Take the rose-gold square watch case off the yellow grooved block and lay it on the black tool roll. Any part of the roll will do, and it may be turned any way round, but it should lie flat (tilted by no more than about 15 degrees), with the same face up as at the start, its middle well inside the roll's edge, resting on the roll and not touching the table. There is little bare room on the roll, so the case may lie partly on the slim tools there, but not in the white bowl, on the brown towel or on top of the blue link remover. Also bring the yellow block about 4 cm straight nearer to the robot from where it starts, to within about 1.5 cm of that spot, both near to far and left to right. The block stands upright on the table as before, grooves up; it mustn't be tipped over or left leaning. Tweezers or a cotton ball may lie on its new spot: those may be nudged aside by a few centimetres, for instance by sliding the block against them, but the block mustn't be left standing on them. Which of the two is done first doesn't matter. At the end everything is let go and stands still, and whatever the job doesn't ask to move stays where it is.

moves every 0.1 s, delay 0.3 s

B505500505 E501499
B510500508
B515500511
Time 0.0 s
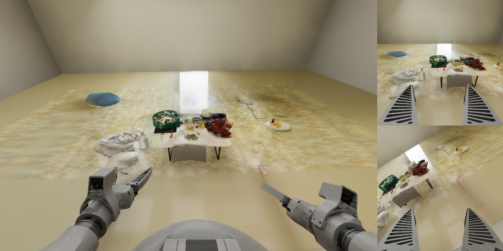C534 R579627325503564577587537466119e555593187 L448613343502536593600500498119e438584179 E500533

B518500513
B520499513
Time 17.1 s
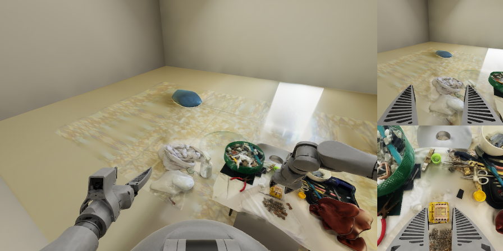C534 R611677362515595526587500451057e626568265 L448613343502536593600500498119e438584179 E500533

R500501502500500500494
R498502501500500500494
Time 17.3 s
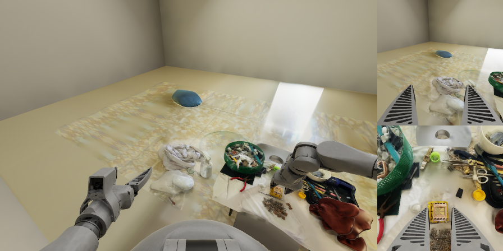C534 R612677362515595526587500450051e626567266 L448613343502536593600500498119e438584179 E500533

R498502501500500500494
R498501500500500500495
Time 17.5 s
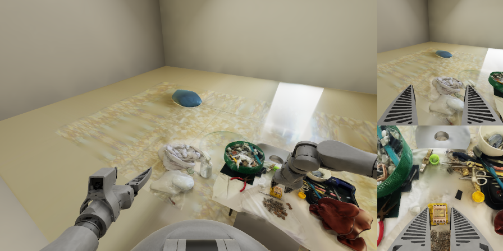C534 R612677363516595526587500450047e626567266 L448613343502536593600500498119e438584179 E500533

hold
hold
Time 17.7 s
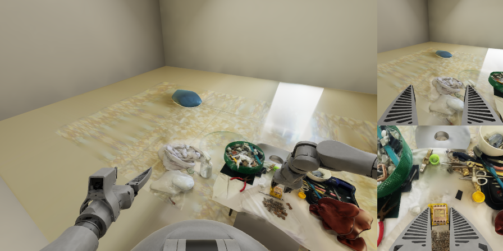C534 R612677363516595526587500450042e626567266 L448613343502536593600500498119e438584179 E500533

hold
hold
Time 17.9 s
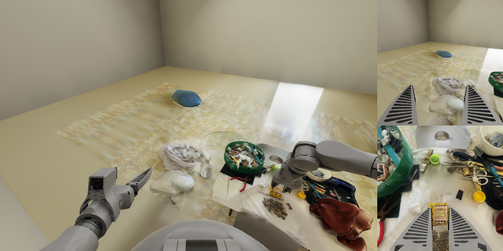C534 R611677363515595526587500450039e626567266 L448613343502536593600500498119e438584179 E500533

R500501500500500500495
R500501500500500500495
R500501500500500500494
R500501500500500500494
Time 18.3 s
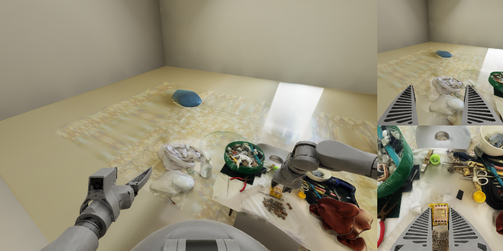C534 R611677363515595527586500450038e626567266 L448613343502536593600500498119e438584179 E500533

R500501500500500500494
R500501500500500500494
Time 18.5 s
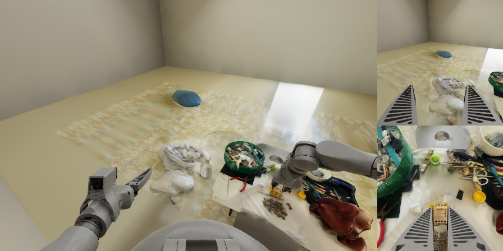C534 R611677363515595527586500450033e626567266 L448613343502536593600500498119e438584179 E500533

R500501500500499500495
R500501500500499500495
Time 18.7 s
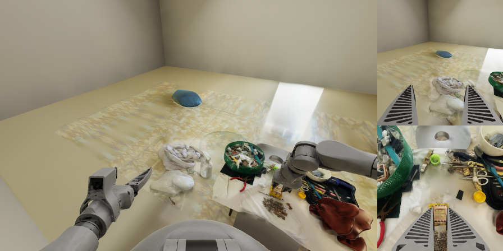C534 R611677363515595527586500450030e626567266 L448613343502536593600500498119e438584179 E500533

R500501499500500500507
hold
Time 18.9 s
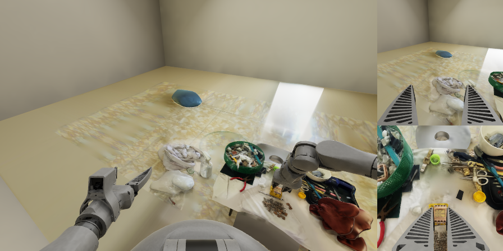C534 R611677363515595527586500450030e626567266 L448613343502536593600500498119e438584179 E500533

hold
hold
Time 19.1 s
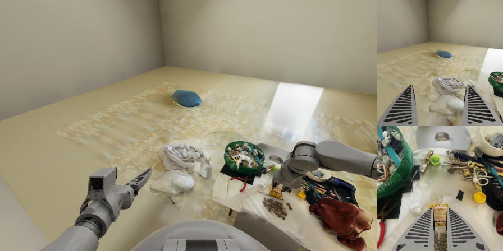C534 R611677363515595527587500450030e626567266 L448613343502536593600500498119e438584179 E500533

hold
hold
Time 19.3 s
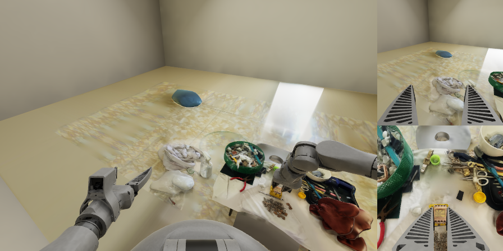C534 R611677363516595527586500450030e626567266 L448613343502536593600500498119e438584179 E500533

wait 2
R500497499
R500494499
R502485498
R503477500
R515473501
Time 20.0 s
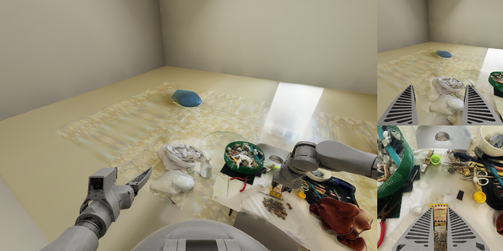C534 R611677363515595527587500450030e626567266 L448613343502536593600500498119e438584179 E500533

R526473500
R542480500500501500500
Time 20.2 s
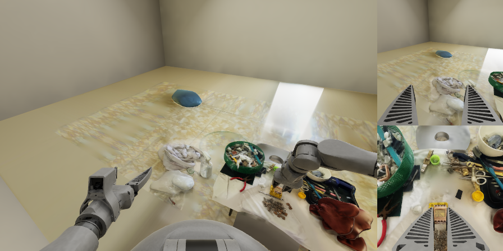C534 R611674362515595527586500450030e627565265 L448613343502536593600500498119e438584179 E500533

R551487499500502500500
R558493498
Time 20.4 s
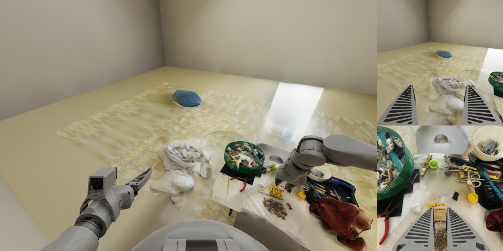C534 R615669362515595526587500450030e628563264 L448613343502536593600500498119e438584179 E500533

R559495499501502499500
R558498498500503500500
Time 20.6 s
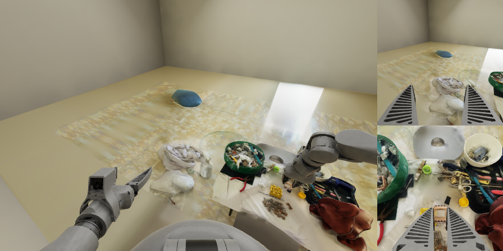C534 R625666361515595526586500449030e630559263 L448613343502536593600500498119e438584179 E500533

R557500497
R551503498500502500500
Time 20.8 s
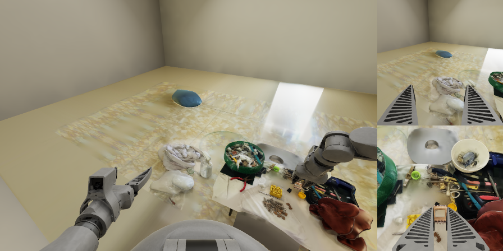C534 R634666361516595526586500448030e631558262 L448613343502536593600500498119e438584179 E500533

R543507498
R535509498
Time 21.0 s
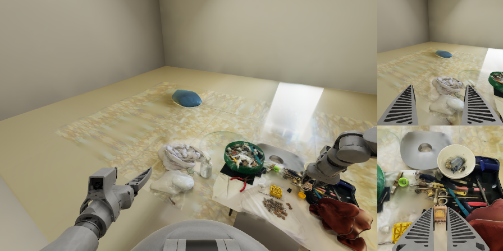C534 R646666361517595526584500447030e631557262 L448613343502536593600500498119e438584179 E500533

R529509499500501500500e491513512
R521508500e491513511
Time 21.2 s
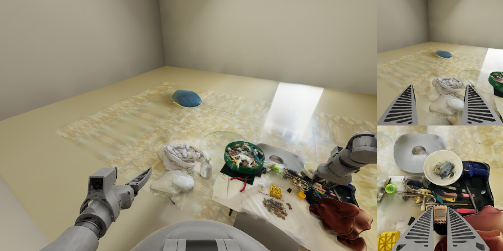C534 R658667360517595526584500445030e630558263 L448613343502536593600500498119e438584179 E500533

R515517491
R509511495
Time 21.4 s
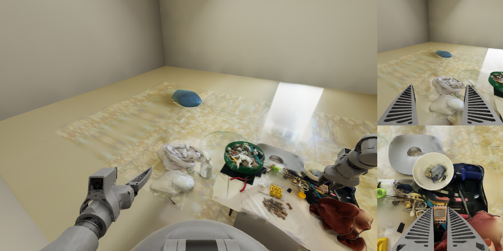C534 R664667361518595527584500445030e629559265 L448613343502536593600500498119e438584179 E500533

R505504499
hold
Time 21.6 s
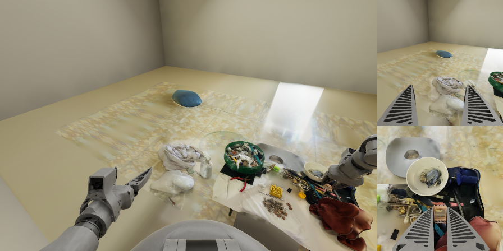C534 R668669360518595526583499445030e628562267 L448613343502536593600500498119e438584179 E500533

hold
R498499501
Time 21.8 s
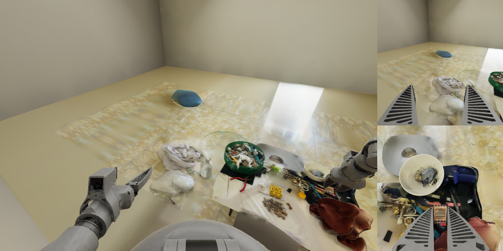C534 R671672359518595526583499444030e627563268 L448613343502536593600500498119e438584179 E500533

R498499501
hold
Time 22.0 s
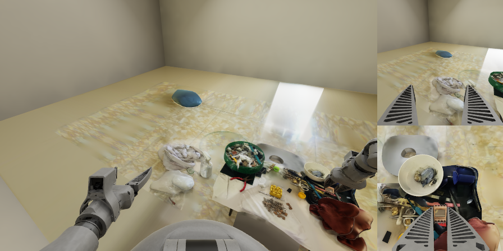C534 R671672359518595526583499444030e627563268 L448613343502536593600500498119e438584179 E500533

hold
hold
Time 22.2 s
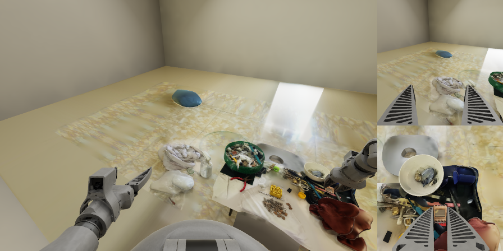C534 R671671359518595526583500444030e627563269 L448613343502536593600500498119e438584179 E500533

R502502501
R504503502
R506506506
R509509510
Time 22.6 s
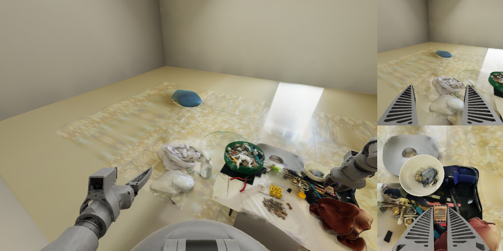C534 R671671359518595526583500445030e626563269 L448613343502536593600500498119e438584179 E500533

R507511511
R504511511
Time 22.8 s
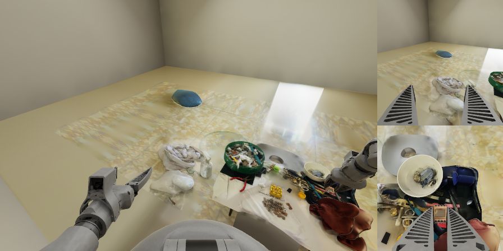C534 R672672360518595526583499445030e625564271 L448613343502536593600500498119e438584179 E500533

R501510507
R498509506
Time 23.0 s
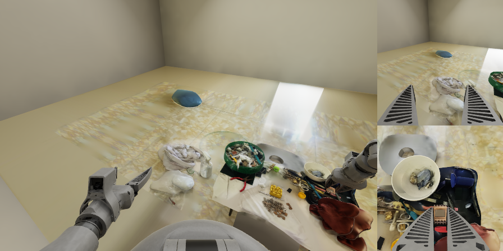C534 R675675361518595525583499445030e622565275 L448613343502536593600500498119e438584179 E500533

R499507504e488504512
R500504504
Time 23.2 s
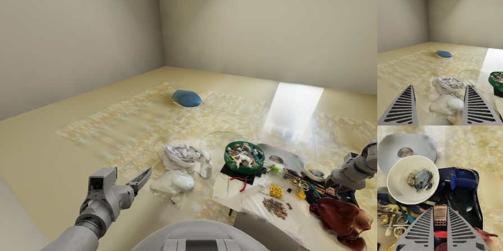C534 R676677362518595525583499445030e619567280 L448613343502536593600500498119e438584179 E500533

R498504499
R498503498
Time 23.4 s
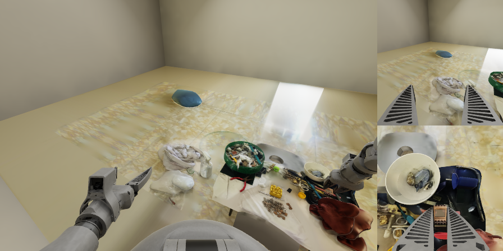C534 R676678363518595526583499445030e617568282 L448613343502536593600500498119e438584179 E500533

hold
hold
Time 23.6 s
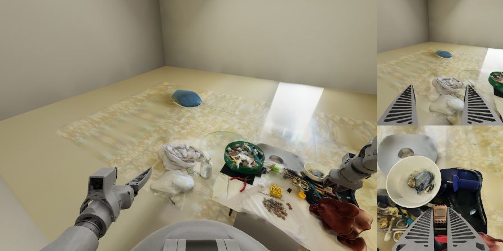C534 R676679364518595526583500445030e615568283 L448613343502536593600500498119e438584179 E500533

hold
hold
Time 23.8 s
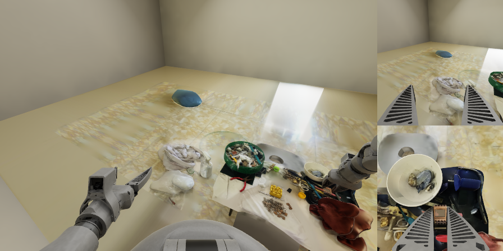C534 R675679364517595526584500445030e615568283 L448613343502536593600500498119e438584179 E500533

hold
hold
Re497500505
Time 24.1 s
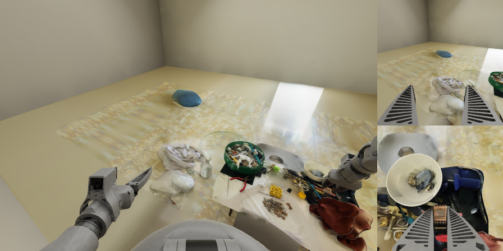C534 R675680363517595526583500445030e615568283 L448613343502536593600500498119e438584179 E500533

R501500500500500500514e496500505
R499505496499500501512
R498501498499500501507
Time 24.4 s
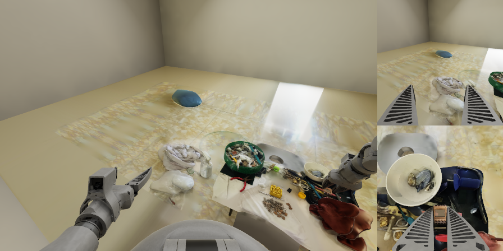C534 R676679364518595526583500445030e615568283 L448613343502536593600500498119e438584179 E500533

R497496502e505496497
R498491502e512494490
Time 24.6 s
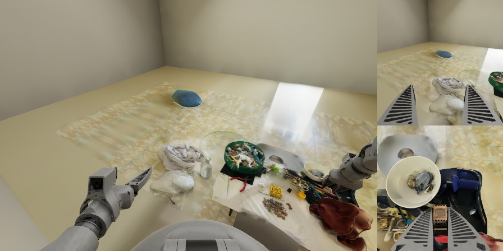C534 R676679363518595526583500444037e614569284 L448613343502536593600500498119e438584179 E500533

R504482506
R503478502
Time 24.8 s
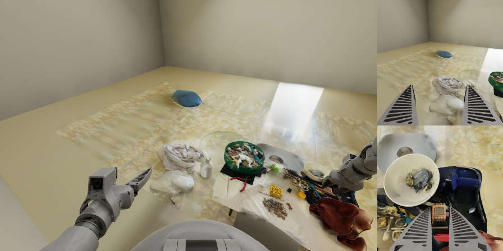C534 R675680362517595525583500444040e614568284 L448613343502536593600500498119e438584179 E500533

R500477497
R500475491
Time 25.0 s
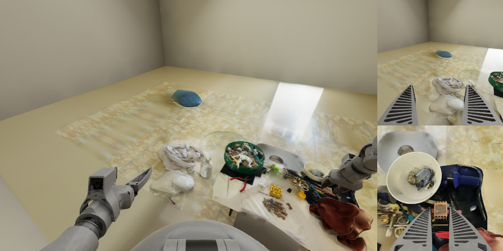C534 R675678363517595525583500444040e617567282 L448613343502536593600500498119e438584179 E500533

R498474489
R498478488
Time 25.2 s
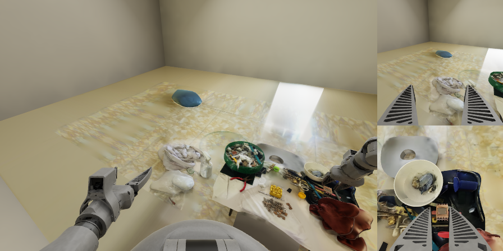C534 R675673364517595526583501444040e620565280 L448613343502536593600500498119e438584179 E500533

R499482489e510497481
R499489492e505501488
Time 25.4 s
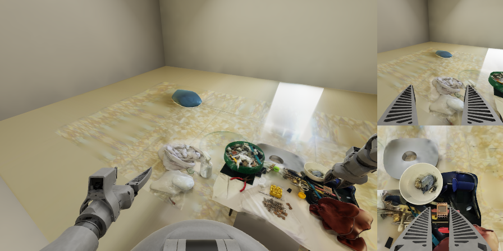C534 R674668363517595526583501444040e624562275 L448613343502536593600500498119e438584179 E500533

R499501487
R499502492
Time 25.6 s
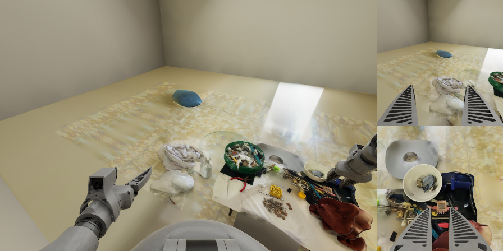C534 R673662362517595527583501444040e626561271 L448613343502536593600500498119e438584179 E500533

R500500498
hold
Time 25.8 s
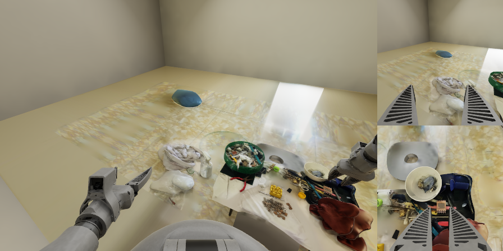C534 R673661360517595526583501444040e627560269 L448613343502536593600500498119e438584179 E500533

hold
hold
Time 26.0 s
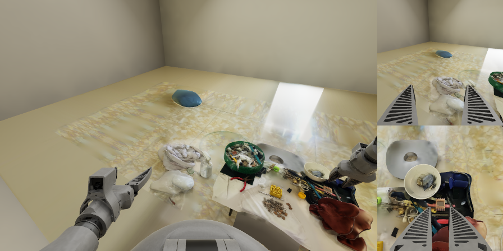C534 R673661359517595526583500444040e628560269 L448613343502536593600500498119e438584179 E500533

hold
hold
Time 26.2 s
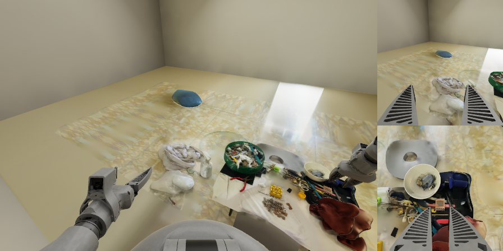C534 R673661359517595526583500444040e628560268 L448613343502536593600500498119e438584179 E500533

hold
hold
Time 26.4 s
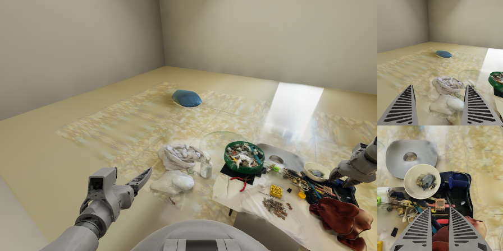C534 R673661359517595526583500444040e628560268 L448613343502536593600500498119e438584179 E500533

hold
hold
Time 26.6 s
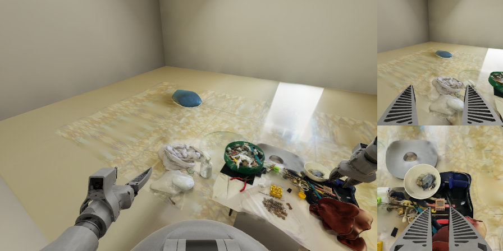C534 R673661359517595526583500444040e628560268 L448613343502536593600500498119e438584179 E500533

hold
hold
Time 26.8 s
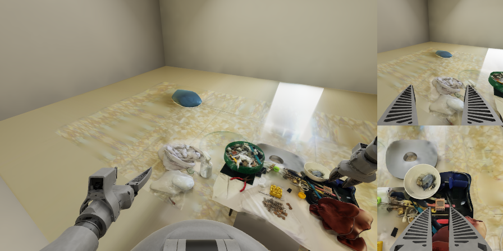C534 R673661359517595526583500444040e628560268 L448613343502536593600500498119e438584179 E500533

hold
hold
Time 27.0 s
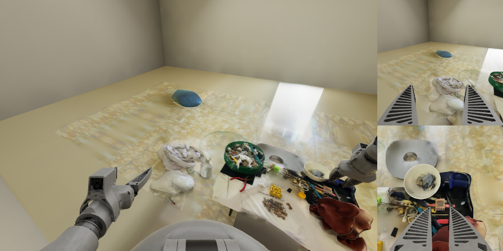C534 R673661359517595526583500444040e628560268 L448613343502536593600500498119e438584179 E500533

done
